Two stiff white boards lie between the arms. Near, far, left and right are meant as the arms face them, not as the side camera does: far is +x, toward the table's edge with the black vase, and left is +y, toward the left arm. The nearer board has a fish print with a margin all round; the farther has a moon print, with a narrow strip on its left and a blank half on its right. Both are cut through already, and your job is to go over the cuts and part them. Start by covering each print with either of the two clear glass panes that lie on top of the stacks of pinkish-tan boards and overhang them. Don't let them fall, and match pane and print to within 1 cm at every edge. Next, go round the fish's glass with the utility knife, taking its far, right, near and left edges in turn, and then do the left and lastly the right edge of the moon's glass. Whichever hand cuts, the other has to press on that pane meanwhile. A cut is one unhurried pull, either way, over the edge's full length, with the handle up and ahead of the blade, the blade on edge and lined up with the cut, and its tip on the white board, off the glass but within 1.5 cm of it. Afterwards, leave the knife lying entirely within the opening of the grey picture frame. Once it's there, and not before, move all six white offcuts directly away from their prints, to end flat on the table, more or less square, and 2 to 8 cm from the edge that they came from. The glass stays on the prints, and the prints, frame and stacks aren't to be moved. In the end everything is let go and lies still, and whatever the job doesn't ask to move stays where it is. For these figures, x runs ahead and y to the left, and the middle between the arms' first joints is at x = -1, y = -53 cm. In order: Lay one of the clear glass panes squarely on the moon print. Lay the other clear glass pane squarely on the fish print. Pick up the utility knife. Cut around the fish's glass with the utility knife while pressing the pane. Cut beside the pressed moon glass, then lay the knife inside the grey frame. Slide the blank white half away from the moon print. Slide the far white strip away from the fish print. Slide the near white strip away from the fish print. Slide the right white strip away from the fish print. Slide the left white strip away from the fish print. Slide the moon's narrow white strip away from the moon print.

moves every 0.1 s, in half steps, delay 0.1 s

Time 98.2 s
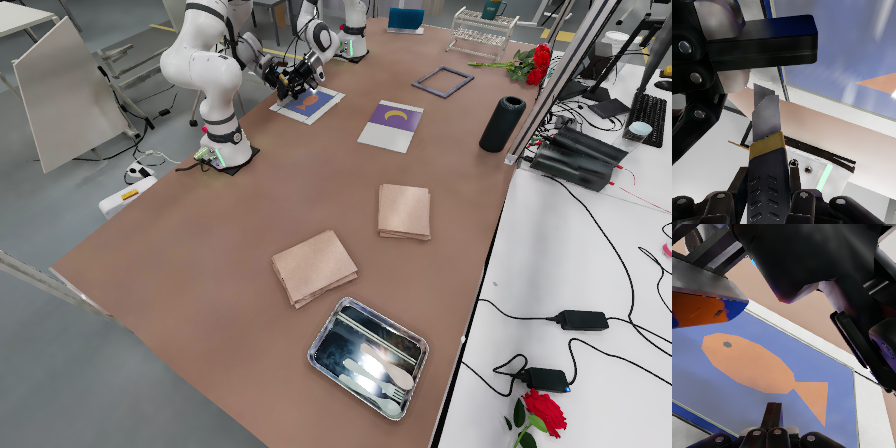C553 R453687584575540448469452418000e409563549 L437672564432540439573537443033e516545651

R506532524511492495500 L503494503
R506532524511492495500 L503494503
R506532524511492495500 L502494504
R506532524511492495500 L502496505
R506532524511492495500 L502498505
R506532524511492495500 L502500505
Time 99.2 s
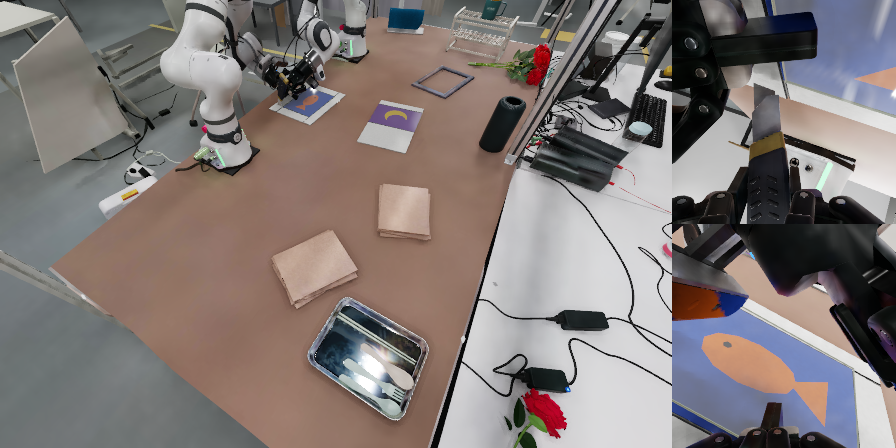C553 R453687584575540448469452418000e409563549 L438671565432540439573537443033e516545651

R506532524511492495500
R506532524511492495500
R506532524511492495500 L503500501
R506532524511492495500 L503500503
R506532524511492495500 L504500505
R506532524511492495500 L506500508
R506532524511492495500 L505500507
R506532524511492495500 L505500502
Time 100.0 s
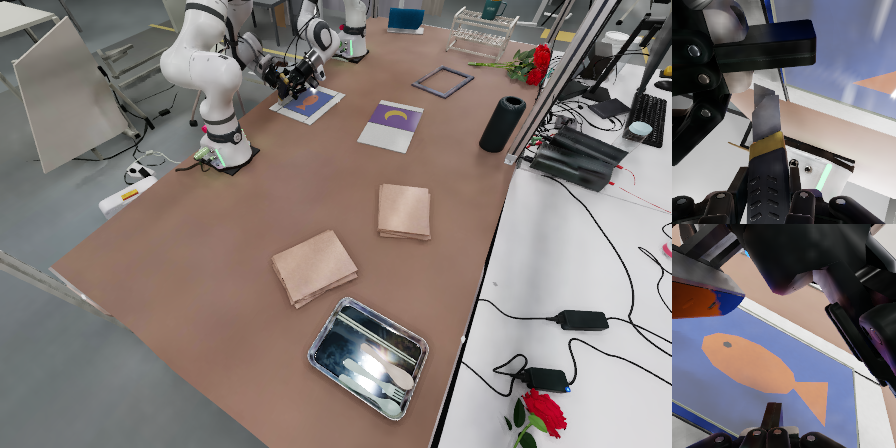C553 R453687584575540448469452418000e409563549 L438671566432541439573537443033e516544651

R506532524511492495500 L504498500
R506532524511492495500 L504498498
R506532524511492495500 L504500498
R506532524511492495500
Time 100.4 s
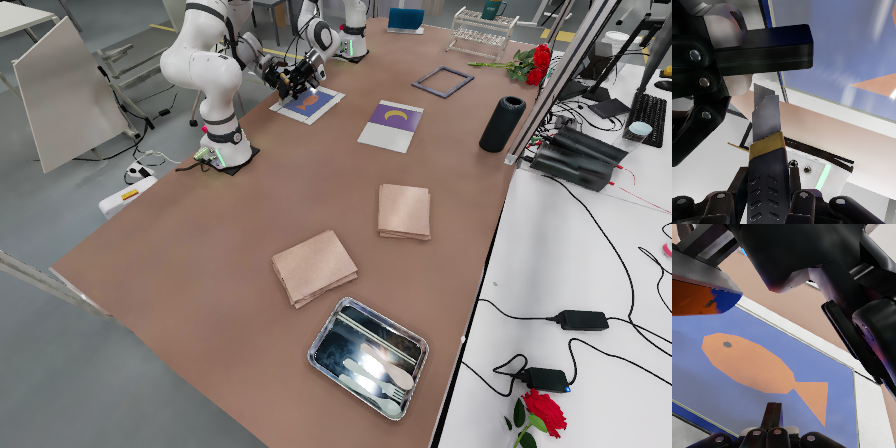C553 R453687584575540448469452418000e409563549 L439672566432541439574536443033e516544652

R506532524511492495500
R506532524511492495500 L504500498
R506532524511492495500 L503500497
R506532524511492495500 L503500497
R506532524511492495500
R506532524511492495500
R506532524511492495500
R506532524511492495500
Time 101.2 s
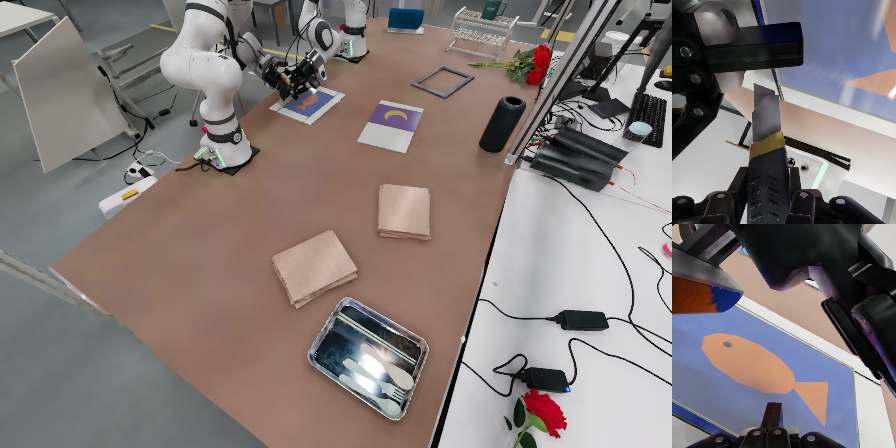C553 R453687584575540448469452418000e409563549 L440671565433540438574537443033e517544652

R506532524511492495500
R506532524511492495500
R506532524511492495500
R506532524511492495500
R506532524511492495500
R506532524511492495500
R506532524511492495500
R506532524511492495500
R506532524511492495500
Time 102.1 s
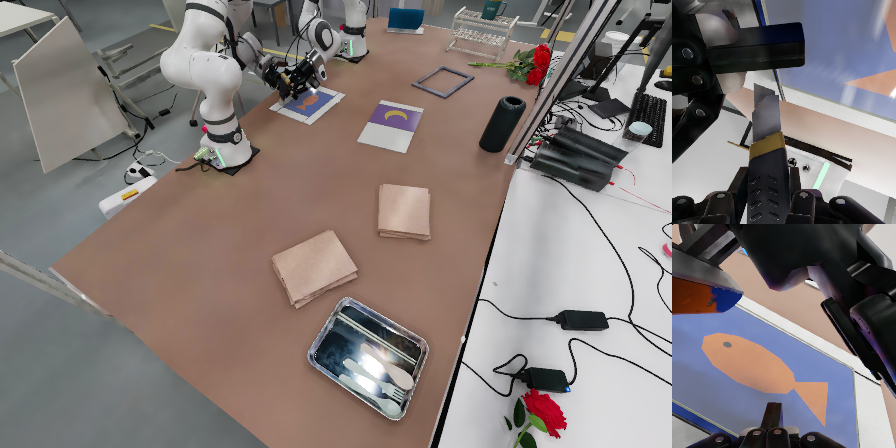C553 R453687584575540448469452418000e409563549 L440671566432540438574536443033e517544652

R506532524511492495500
R506532524511492495500
R506532524511492495500
R506532524511492495500 L502504499
R506532524511492495500 L502506499
R506532524511492495500 L501510497
R506532524511492495500 L503514497
R506532524511492495500 L508516492
R506532524511492495500 L512518488502498499490
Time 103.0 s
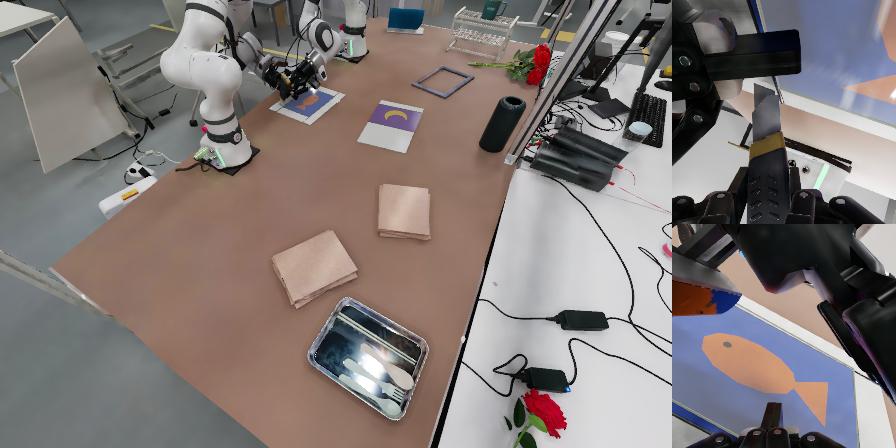C553 R453687584575540448469452418000e409563549 L440672566432540439573537443033e517545651

R506532524511492495500 L524516481
R506532524511492495500 L534516474
R506532524511492495500 L543514468
R506532524511492495500 L548514464
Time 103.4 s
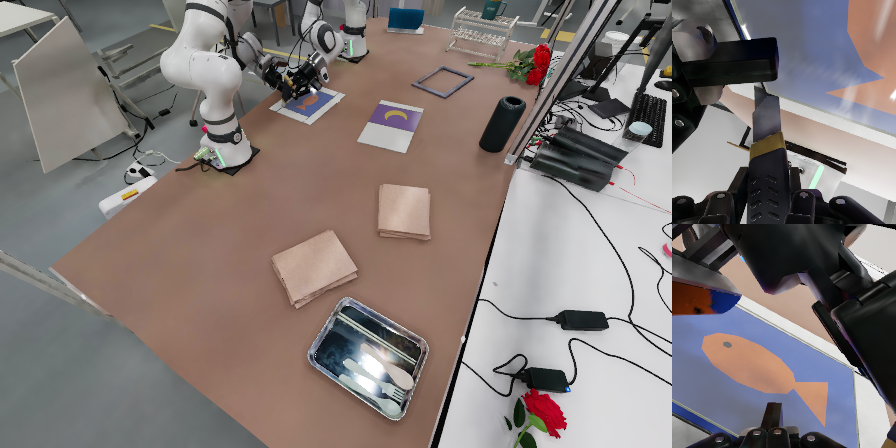C553 R453687584575540448469452418000e409563549 L443673565432540439573537443033e519545650

R506532524511492495500 L549512461
R506532524511492495500 L548512459
R506532524511492495500 L546512460
R506532524511492495500 L544512461
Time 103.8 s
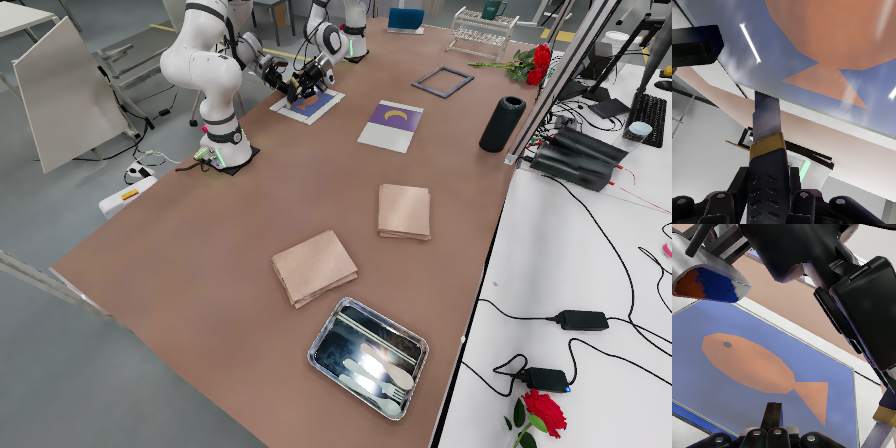C553 R453687584575540448469452418000e409563549 L450674560432540439573537443033e522546649

R506532524511492495500 L543512459
R506532524511492495500 L543512459
R506532524511492495500 L545512458
R506532524511492495500 L545512458
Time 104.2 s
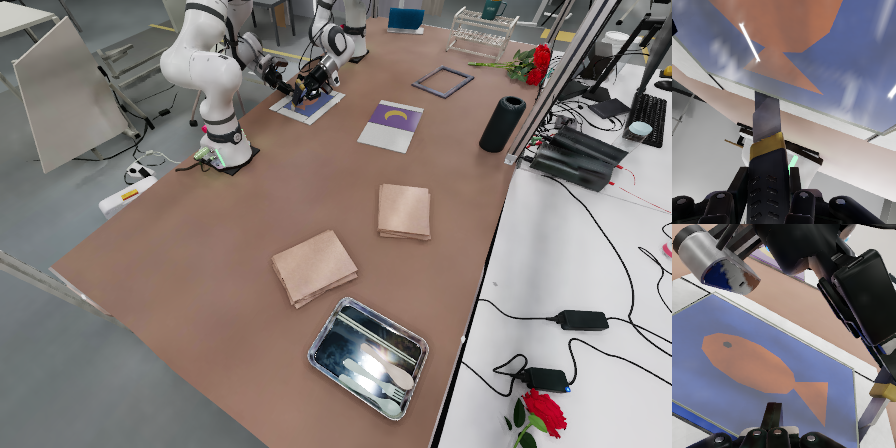C553 R453687584575540448469452418000e409563549 L456674556432540439573538443033e524547648

R506532524511492495500 L547512458
R506532524511492495500 L547512458
R506532524511492495500 L545510458500498496490
R506532524511492495500 L545510458
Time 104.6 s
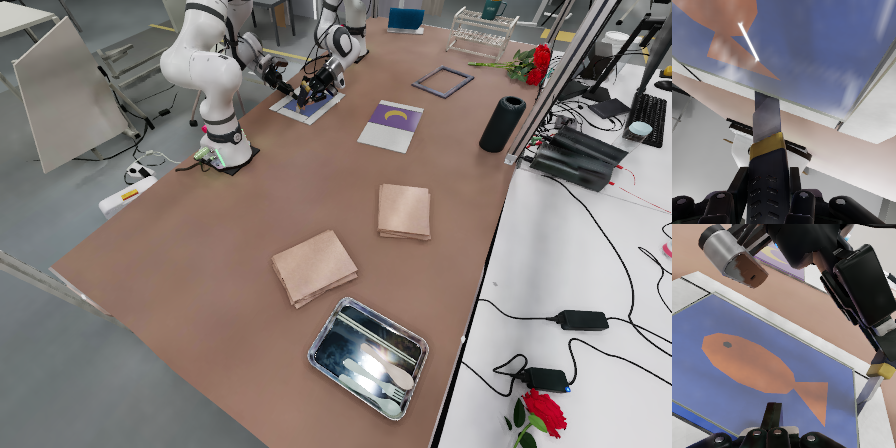C553 R453687584575540448469452418000e409563549 L462674552432540439573538443033e527547647

R506532524511492495500 L538504462496498491490
R506532524511492495500 L534500463492498486490
R506532524511492495500 L532498464492500486490
R506532524511492495500 L534498463492500486490
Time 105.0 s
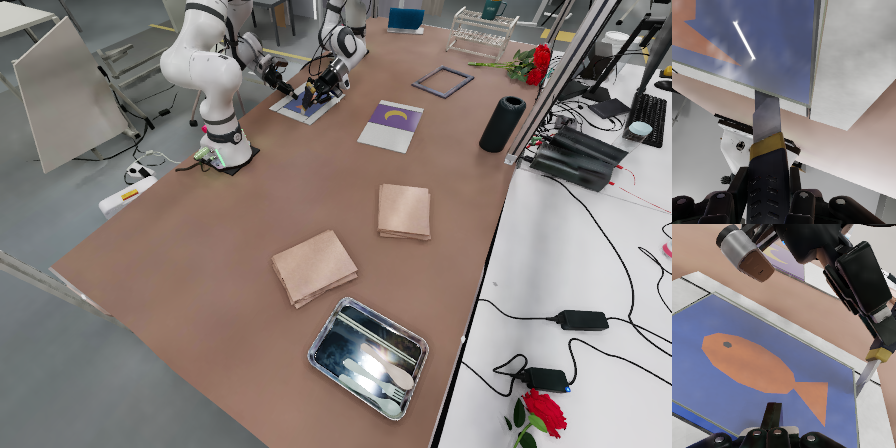C553 R453687584575540448469452418000e409563549 L467673548433540438574535443033e529548647

R506532524511492495500 L540500461494500487490
R506532524511492495500 L545502458497500488490
R506532524511492495500 L550502459498498490490
R506532524511492495500 L549504457499498494490
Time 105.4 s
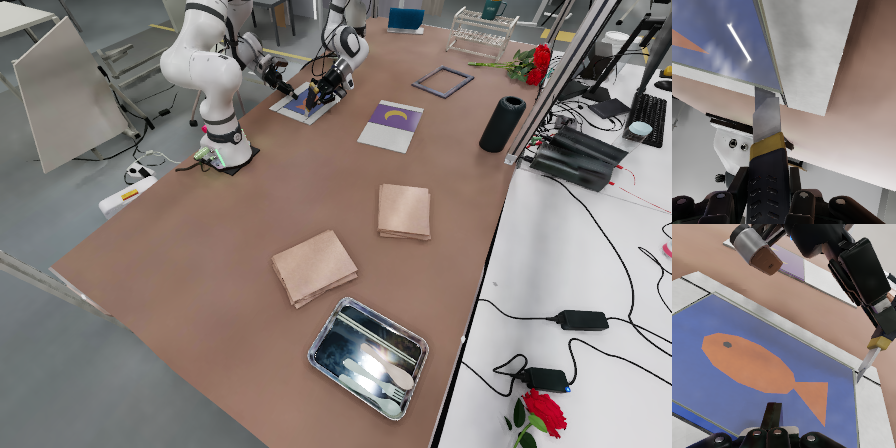C553 R453687584575540448469452418000e409563549 L472672544433540437574531441033e530548647

R506532524511492495500 L543488459504498498490
R506532524511492495500 L537474460505498502490
R506532524511492495500 L528468464506498504490
R506532524511492495500 L519466470505496502490
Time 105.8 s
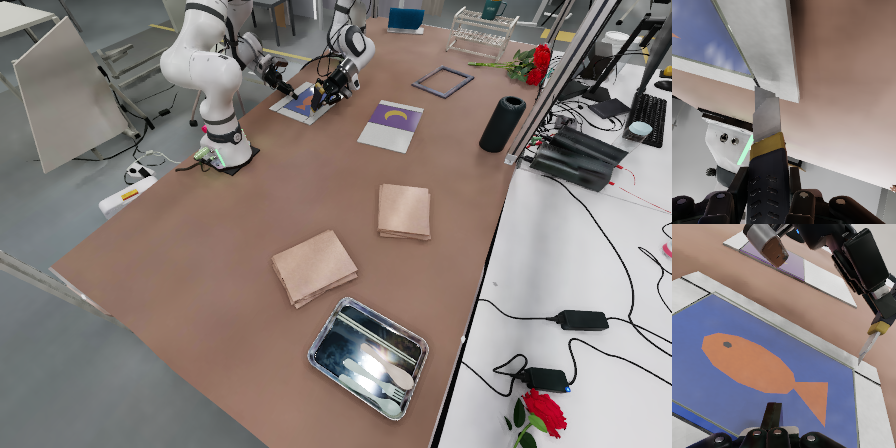C553 R453687584575540448469452418000e409563549 L478670540433540438574533441033e532548646

R506532524511492495500 L511472480
R506532524511492495500 L505480487
R506532524511492495500 L503484492
R506532524511492495500 L504486494
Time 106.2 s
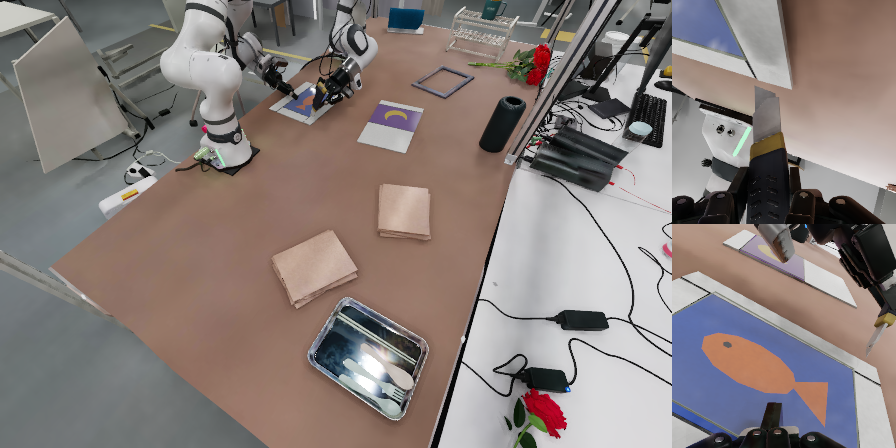C553 R453687584575540448469452418000e409563549 L479668538432540438574535442033e533548647

R506532524511492495500 L504486494
R506532524511492495500 L504486494
R506532524511492495500 L504486494
R506532524511492495500 L501490497
R506532524511492495500 L499494498
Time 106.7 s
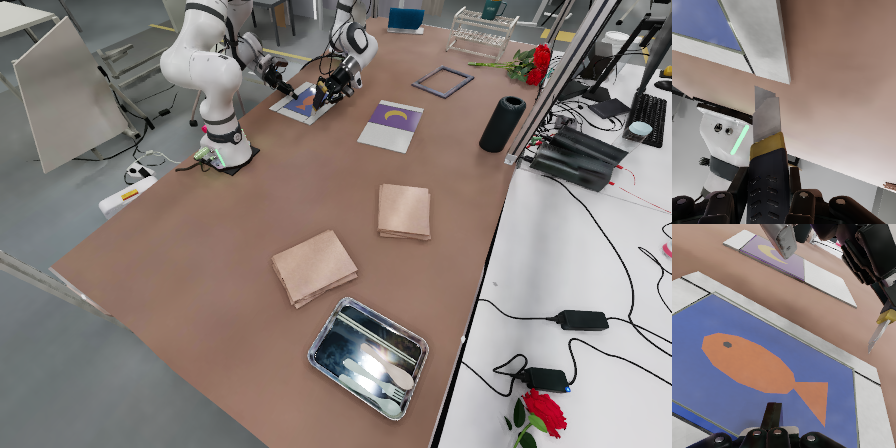C553 R453687584575540448469452418000e409563549 L480666537433541438574535443033e533548647

R506532524511492495500 L498500501
R506532524511492495500 L497504503
R506532524511492495500 L499506503
R506532524511492495500 L501506502
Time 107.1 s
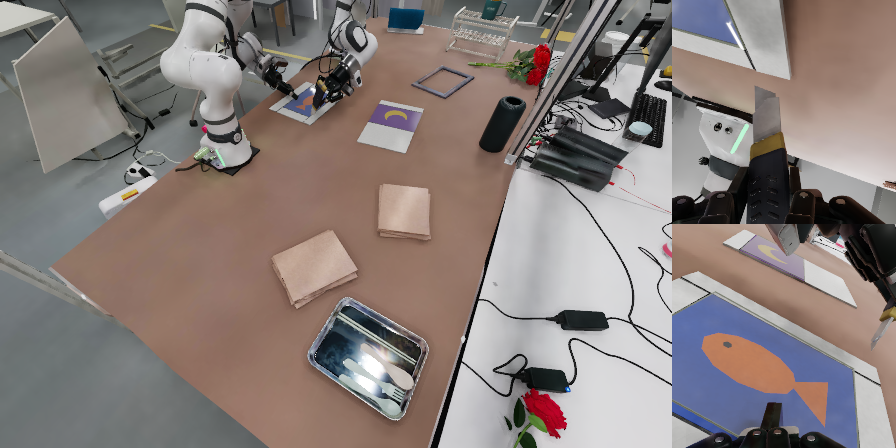C553 R453687584575540448469452418000e409563549 L480666537434541438575534443033e532547648

R506532524511492495500 L503504501
R506532524511492495500 L503504501
R506532524511492495500 L503504501
R506532524511492495500 L501504502
R506532524511492495500
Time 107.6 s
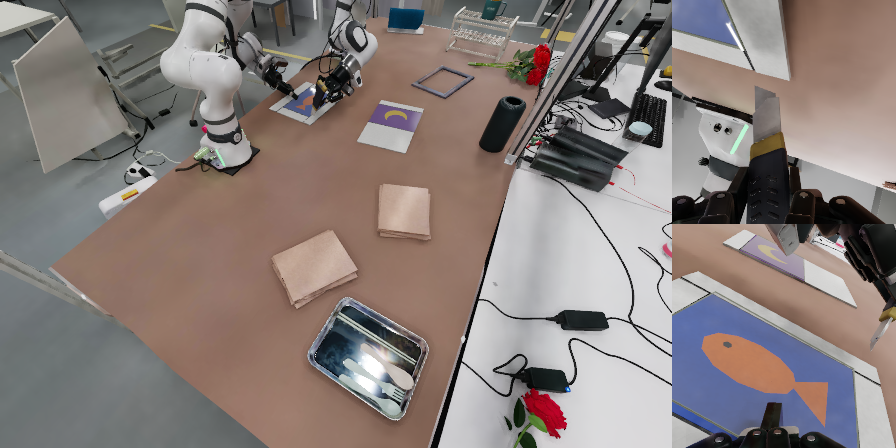C553 R453687584575540448469452418000e409563549 L480666537434541438575534443033e532547648

R506532524511492495500
R506532524511492495500
R506532524511492495500
R506532524511492495500
R506532524511492495500 L497496514498508495490
R506532524511492495500 L496494530494516487490
R506532524511492495500 L493486573487538471490
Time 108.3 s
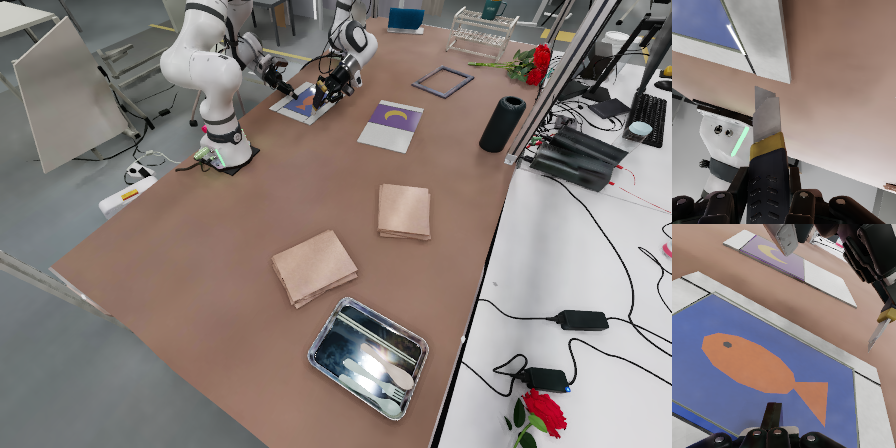C553 R453687584576540448469452418000e409563549 L480667538433542439574533442033e532546648

R506532524511492495500 L491474609479556457490
R506524524511492495500 L494462636472568445490
R506514524511492495500 L496454650465574441490
R506488519512494497500 L499460647463580440490
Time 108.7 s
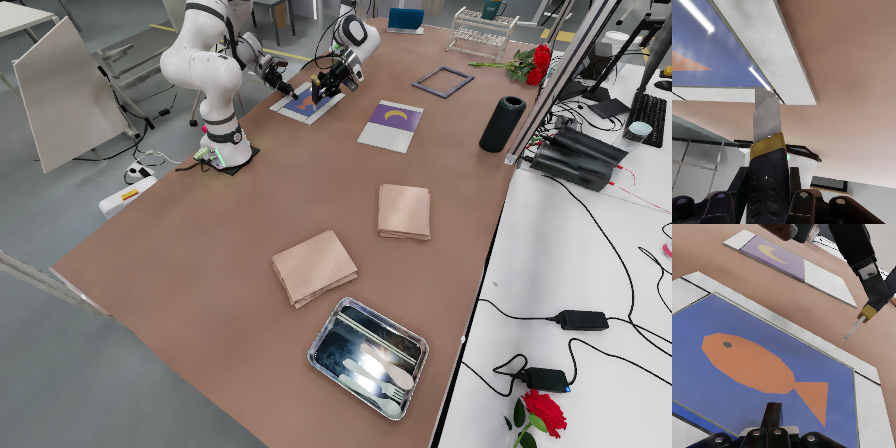C553 R453687584576540448469452418000e409563549 L477666551427551454559514421033e531542653

R505464515512494497500 L503468641461582441490
R498444481517502508500 L507480626458584444490
R494426446521510517500 L508488612455584448490
R483414387525524533500 L506496600453588453490
